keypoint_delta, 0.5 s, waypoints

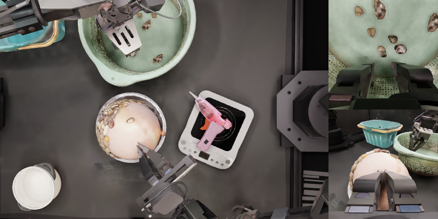R -96 552 -103, -66 22 72, 73 0 68, 2. L -165 630 162, -12 99 -8, 53 0 -85, 26. Camera 689, -8 100 -3, 100 8 0

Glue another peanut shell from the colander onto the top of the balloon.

R500501500504500504498500498 L500519500499500493494500501
